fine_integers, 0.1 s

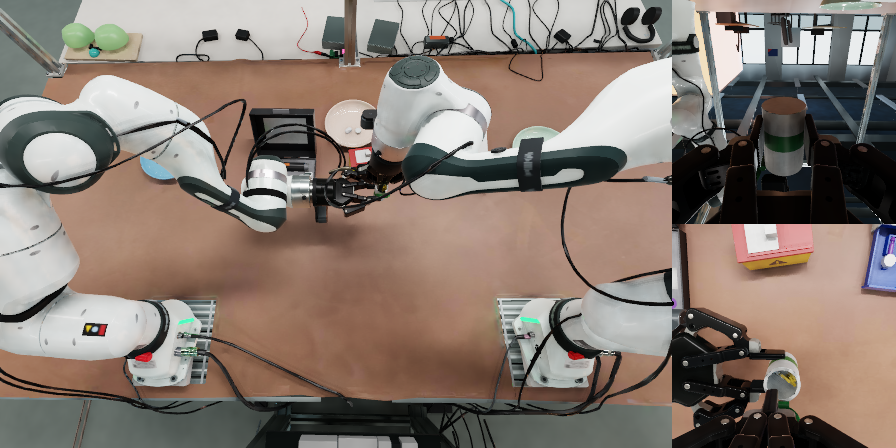R 330 -62 239, -2 3 -100, -1 -100 -3, 0. L 338 -60 180, -2 -100 -2, 100 -1 -1, 34. Camera -11 32 940, 33 2 -95, -1 -100 -3
32956,-6215,23905,-31118,155,310,0,33791,-5972,18017,12271,12234,-12210,3356

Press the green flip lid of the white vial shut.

31105,-7259,26960,-31306,192,144,0,33993,-6160,18053,12267,12263,-12177,16
